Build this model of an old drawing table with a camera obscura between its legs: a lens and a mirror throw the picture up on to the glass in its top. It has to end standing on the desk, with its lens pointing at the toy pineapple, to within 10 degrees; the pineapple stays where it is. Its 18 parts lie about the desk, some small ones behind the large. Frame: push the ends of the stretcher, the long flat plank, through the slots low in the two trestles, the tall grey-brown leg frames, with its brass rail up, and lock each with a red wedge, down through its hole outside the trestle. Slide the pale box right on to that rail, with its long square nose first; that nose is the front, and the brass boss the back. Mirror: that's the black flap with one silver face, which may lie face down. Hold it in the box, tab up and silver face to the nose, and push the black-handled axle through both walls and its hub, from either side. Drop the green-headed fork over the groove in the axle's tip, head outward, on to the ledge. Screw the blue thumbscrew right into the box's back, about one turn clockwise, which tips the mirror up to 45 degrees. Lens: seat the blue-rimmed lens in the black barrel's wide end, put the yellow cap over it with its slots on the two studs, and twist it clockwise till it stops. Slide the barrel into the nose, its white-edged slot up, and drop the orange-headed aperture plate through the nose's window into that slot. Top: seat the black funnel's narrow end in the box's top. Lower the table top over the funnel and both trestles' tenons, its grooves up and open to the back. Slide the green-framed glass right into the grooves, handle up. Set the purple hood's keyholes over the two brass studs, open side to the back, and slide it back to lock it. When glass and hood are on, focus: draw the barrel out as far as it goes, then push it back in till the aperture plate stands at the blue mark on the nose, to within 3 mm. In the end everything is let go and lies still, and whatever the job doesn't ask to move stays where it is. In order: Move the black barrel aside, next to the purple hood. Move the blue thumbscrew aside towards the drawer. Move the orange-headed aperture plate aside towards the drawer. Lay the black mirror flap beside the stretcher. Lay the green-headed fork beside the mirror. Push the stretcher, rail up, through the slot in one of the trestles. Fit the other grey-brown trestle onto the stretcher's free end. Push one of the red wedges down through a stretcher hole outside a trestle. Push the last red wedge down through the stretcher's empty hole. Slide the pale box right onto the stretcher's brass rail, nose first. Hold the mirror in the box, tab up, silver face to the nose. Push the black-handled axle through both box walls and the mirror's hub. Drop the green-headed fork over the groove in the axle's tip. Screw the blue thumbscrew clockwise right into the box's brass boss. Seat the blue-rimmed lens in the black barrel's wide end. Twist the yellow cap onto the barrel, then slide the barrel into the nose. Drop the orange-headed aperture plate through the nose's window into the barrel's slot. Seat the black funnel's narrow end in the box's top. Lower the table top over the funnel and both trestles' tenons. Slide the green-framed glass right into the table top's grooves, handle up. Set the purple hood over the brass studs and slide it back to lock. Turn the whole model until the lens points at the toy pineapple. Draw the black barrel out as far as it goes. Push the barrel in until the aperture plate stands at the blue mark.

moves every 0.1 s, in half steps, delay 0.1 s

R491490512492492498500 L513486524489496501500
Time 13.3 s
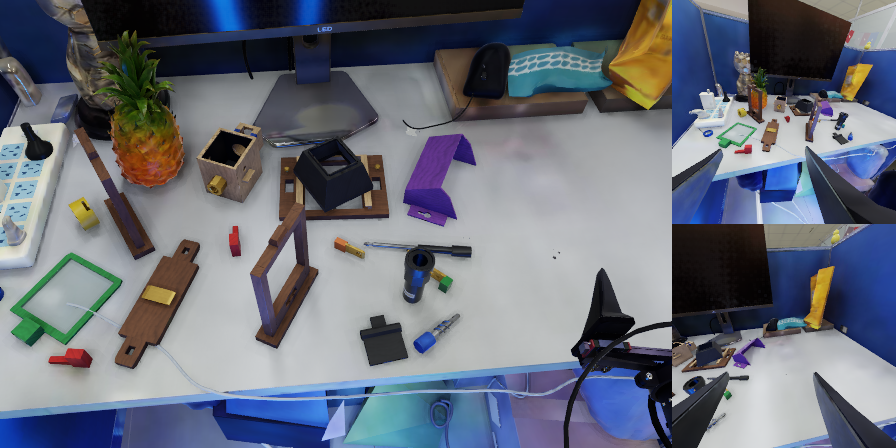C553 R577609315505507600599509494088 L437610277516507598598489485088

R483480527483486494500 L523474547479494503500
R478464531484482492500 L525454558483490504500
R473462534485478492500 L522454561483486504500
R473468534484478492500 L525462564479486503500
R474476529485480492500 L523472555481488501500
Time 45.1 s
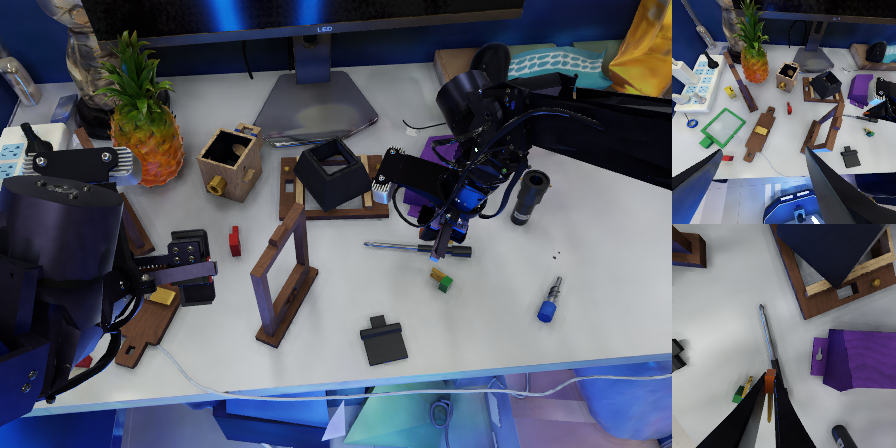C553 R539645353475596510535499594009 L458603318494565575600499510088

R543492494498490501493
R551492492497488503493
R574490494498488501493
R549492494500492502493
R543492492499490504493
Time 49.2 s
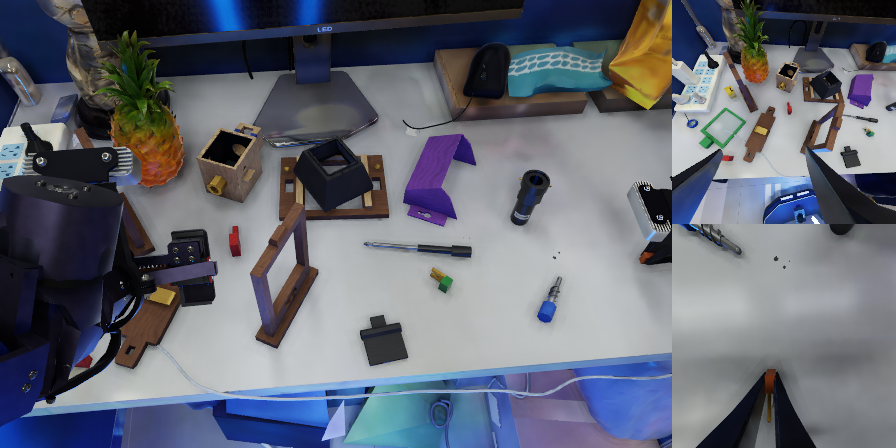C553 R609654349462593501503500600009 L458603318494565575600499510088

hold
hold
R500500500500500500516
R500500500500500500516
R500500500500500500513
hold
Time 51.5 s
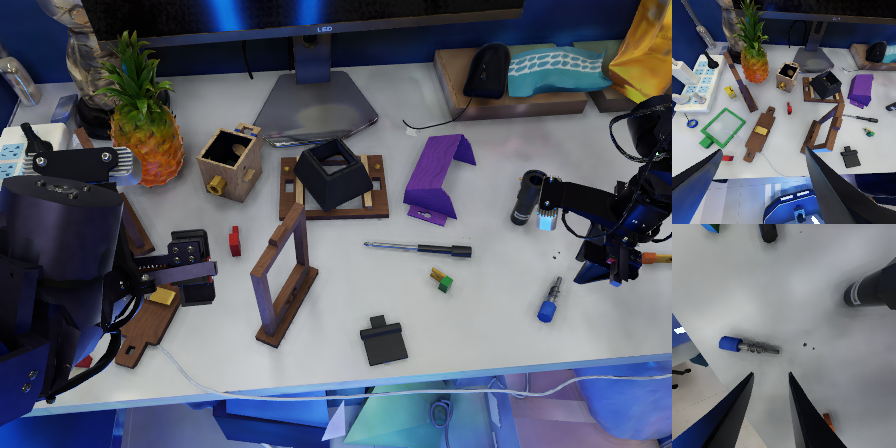C553 R578646339481598494542513590036 L458603318494565575600499510088

R439498489504532484500
R446498493505528487500
R444498492507530487500
R440500491507534487500
R444498492509530490500
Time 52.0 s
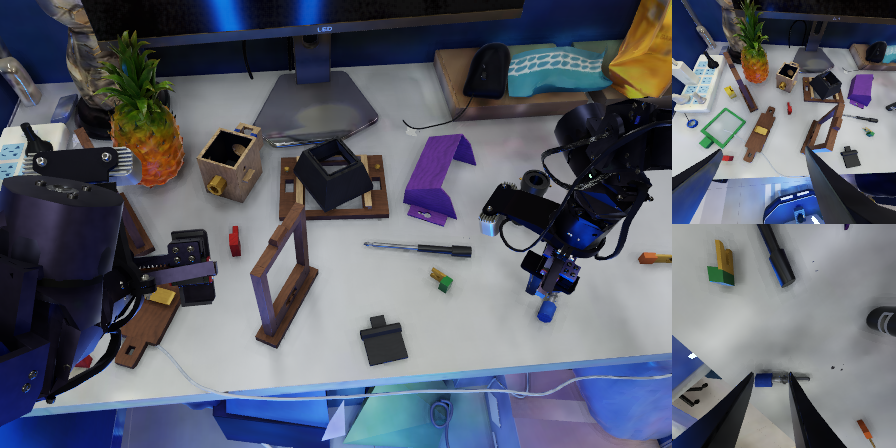C553 R561646334490599499562507578036 L458603318494565575600499510088

R444498494511532490500
R440498493513534491500
R445498496512530493500
R443498496514532495500
R440496493516536496500
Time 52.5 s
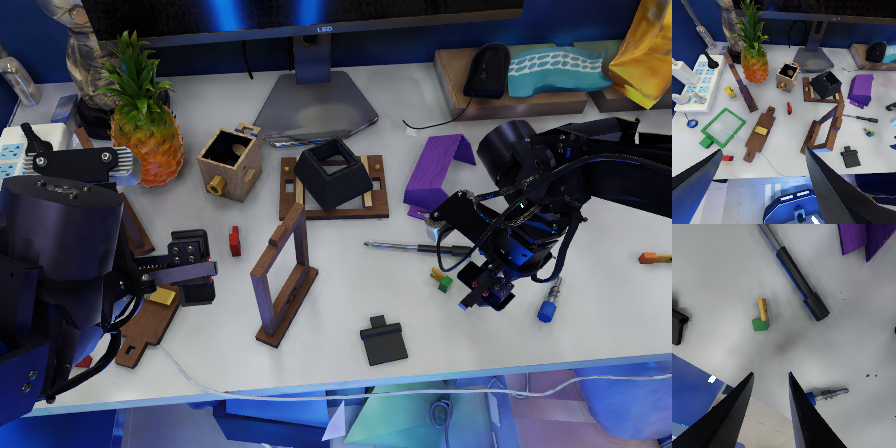C553 R549647331495600505576501565036 L458603318494565575600499510088

R444496494515530498500
R443496496515532500500
R441496497516534502500
R447496499516528502500
R447496499516530504500
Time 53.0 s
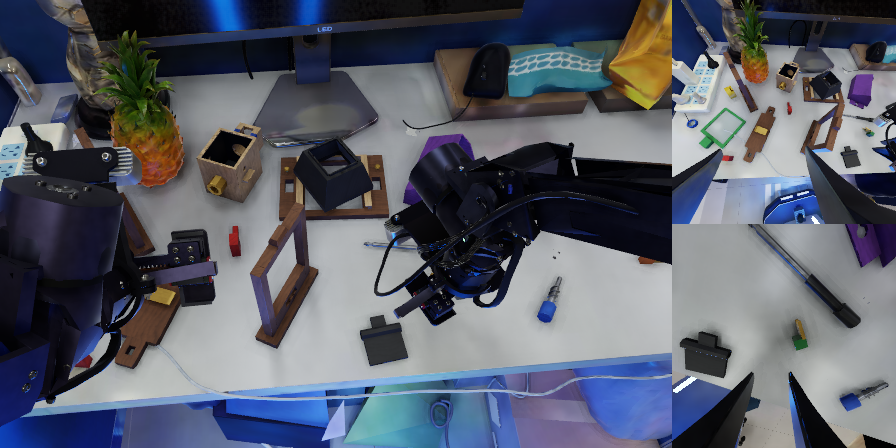C553 R533647327495599513587498549036 L458603318494565575600499510088

R449496499517530504500
R447496497515528506500
R470496503512520503500
R478496507512518503500
R475496508512516503500
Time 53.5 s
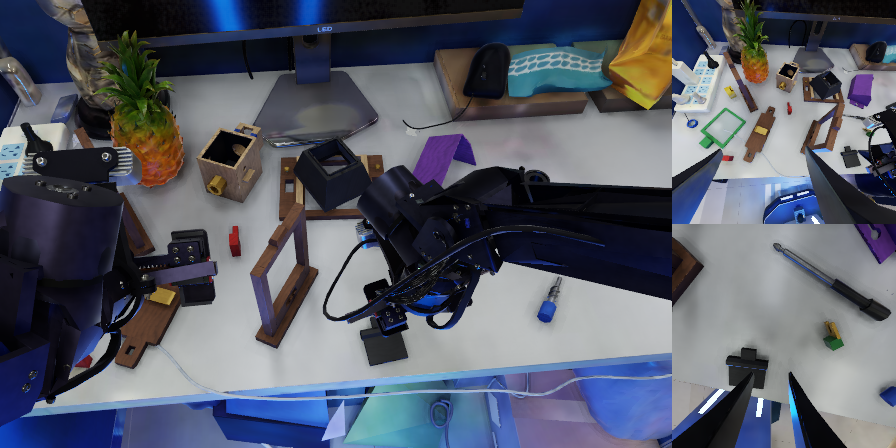C553 R524646325495598520594498533036 L458603318494565575600499510088

R471498507511514505500
R478498507509512504500
R483496510510512502500
R483496508510510502500
R483496508510510502500
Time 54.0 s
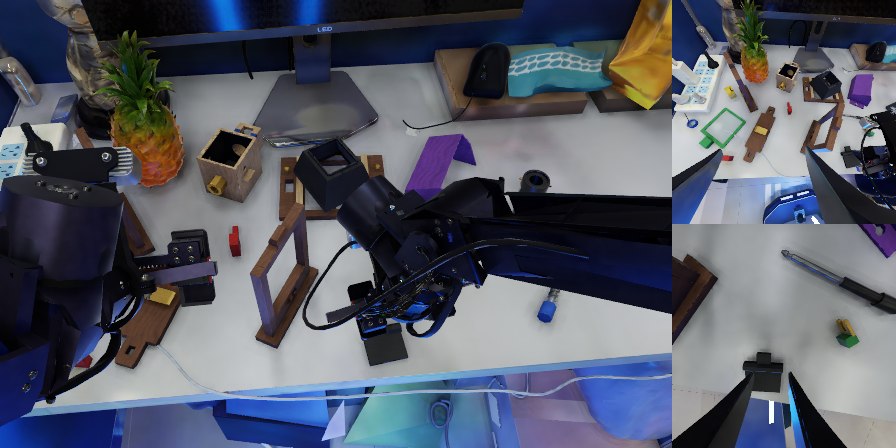C553 R519647323494597523597500526036 L458603318494565575600499510088

R483496508510510502500
R487496509510508501500
R491496510508506500500
R495496513508504500500
R498496514506504500500
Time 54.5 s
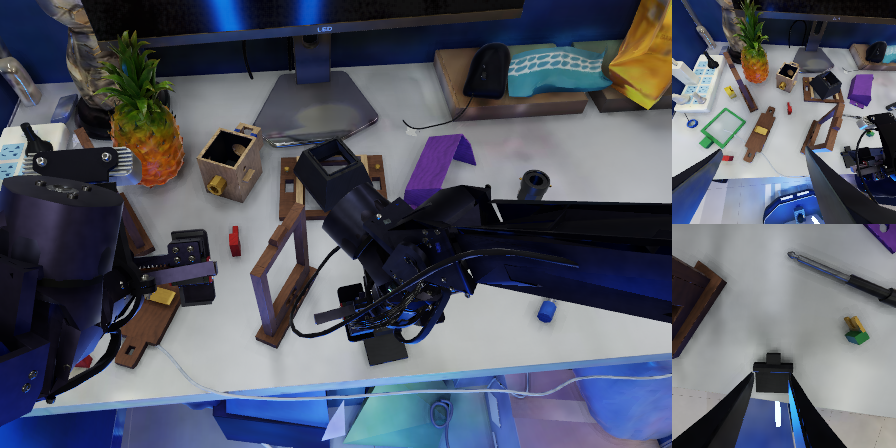C553 R517647323493597524597501523036 L458603318494565575600499510088

R499496512508502500500
R499496512506502500500
R499496510506502500500
R500496508
R499496506
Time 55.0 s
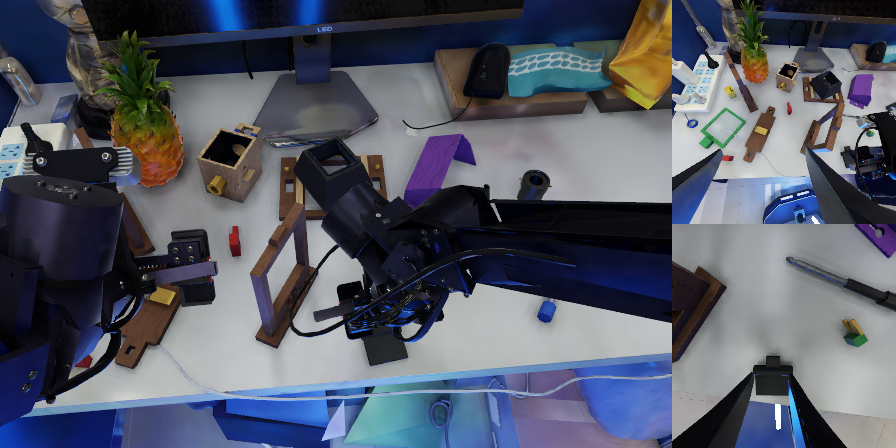C553 R517647324494596527598500522036 L458603318494565575600499510088

R499498504
hold
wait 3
R499512504
R499522506
R500528506
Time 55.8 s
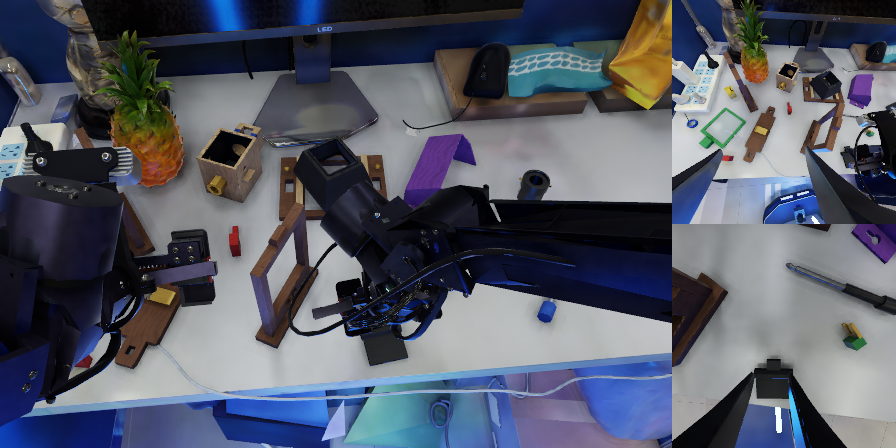C553 R516647325493596528598501522036 L458603318494565575600499510088

R503526505
R501522504
R501516502
R504516501
R504518501
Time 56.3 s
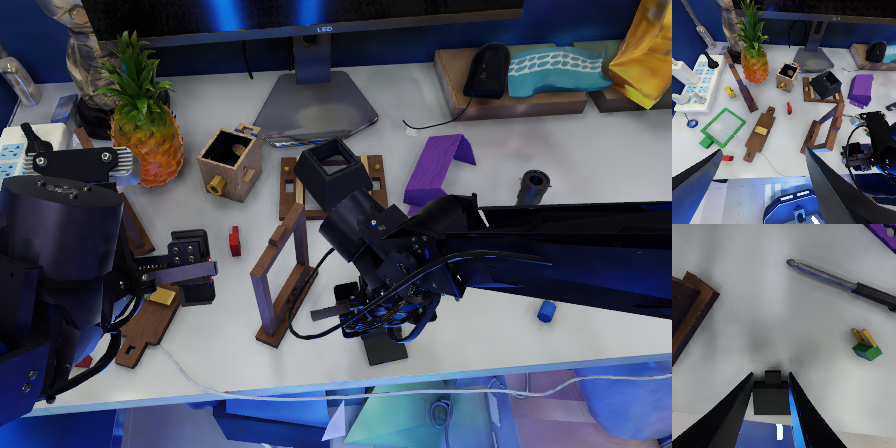C553 R516651326493596528598501521036 L458603318494565575600499510088

R504522501
R502518500
R502512499500500500464
R503506497500500500464
R504504499499500498478
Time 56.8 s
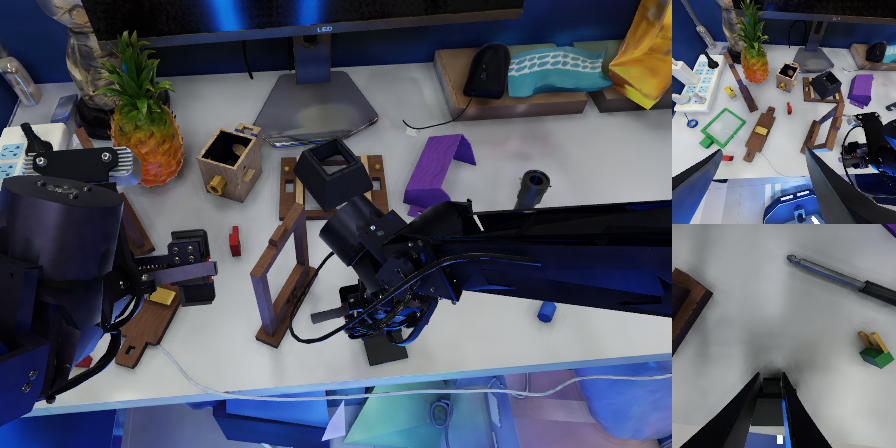C553 R516654327493596528598501521017 L458603318494565575600499510088

R504504499499500498484
R504504499499500498484
R503504497498500500484
R503504497
R502502499
R501502496
R501502496
R501502496
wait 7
R500482498 L490510475500510502500
R500462498500498498490 L480524449498520501500
R498450501502496500490 L477524445498524501500
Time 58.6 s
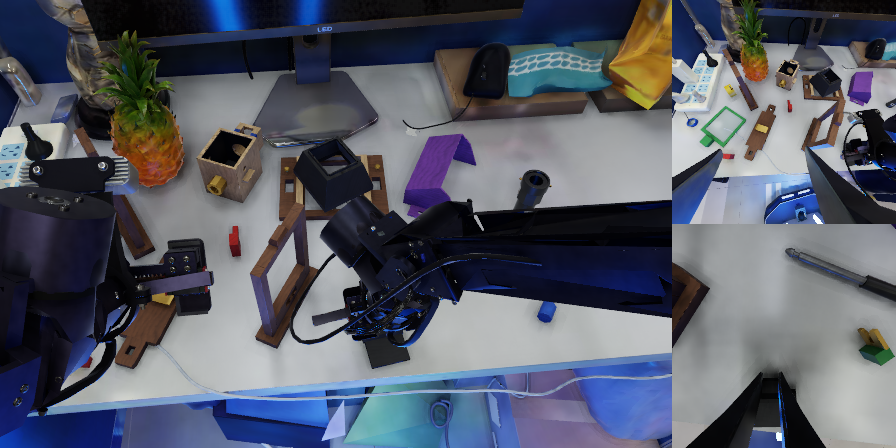C553 R517653325495597525598500521017 L456605313497566575600499505088

R487428511505490503490 L480522448500526500500
R483418510503486503490 L479524445502528500500
R482412508504482501490 L479524443502528500500
R476414504504480501490 L481524444504528501500
R471416501504478501490 L481524444506528501500
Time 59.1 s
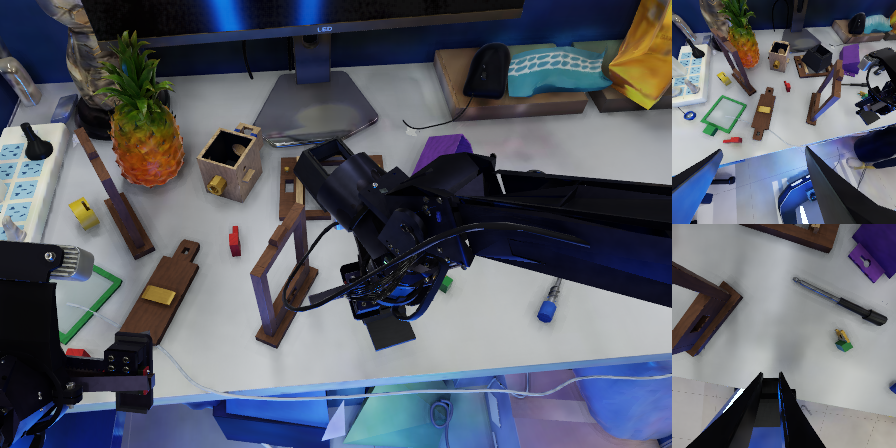C553 R515636326492597525595500531017 L449611299511566574599499486088

R467418500504478501490 L482526442506528501500
R457422499504476501490 L492514465504520501500
R449426497504476501490 L503506488502510500500
R445432496502476500490 L504502499
R440444493502474500490
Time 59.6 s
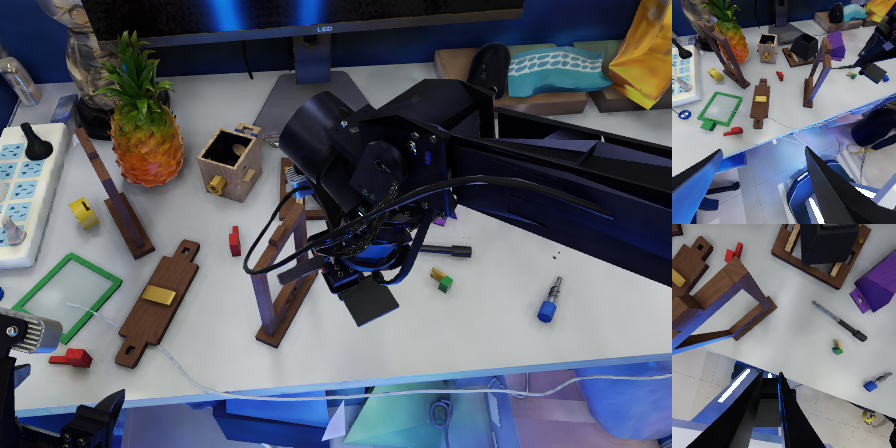C553 R505620324488597523588500547017 L447614292519564574597500475088

R434452493502472500490
R430456492501472502490
R425468493501472502490
R421478492503472503490
R420486490504472501490
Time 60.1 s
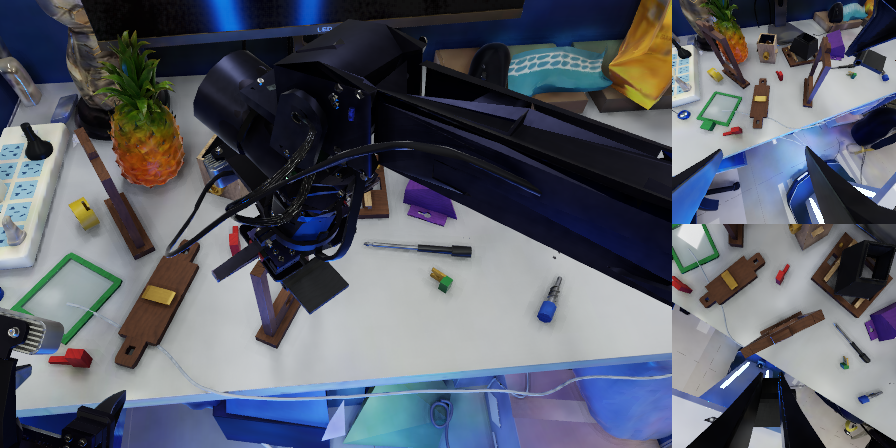C553 R489613322483597519576500565017 L447614292519564574597500475088

R420496490503472503490
R421506492503472503490
R423514493503474503490
R427524494503474503490
R432534493503474505490
